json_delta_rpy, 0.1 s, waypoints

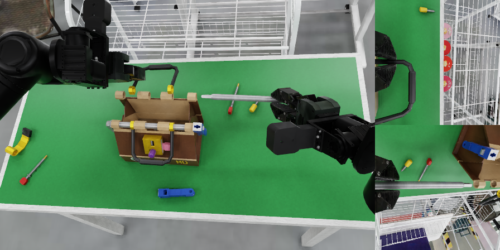R 539 -243 199, 63 49 -61, 71 -3 71, 14. L 592 89 213, 41 -9 -91, -2 -100 8, 8. Camera 157 -198 915, 40 19 -90, 10 -98 -16

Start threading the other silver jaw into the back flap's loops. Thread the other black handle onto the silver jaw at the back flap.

{"right": {"position": {"x": 0.5, "y": 3.2, "z": 2.7}, "rotation": {"roll": -0.1, "pitch": -0.4, "yaw": 0.3}, "grip": 0.00}, "left": {"position": {"x": 0.1, "y": -1.3, "z": -2.2}, "rotation": {"roll": 0.0, "pitch": 0.0, "yaw": 0.1}, "grip": 0.00}}
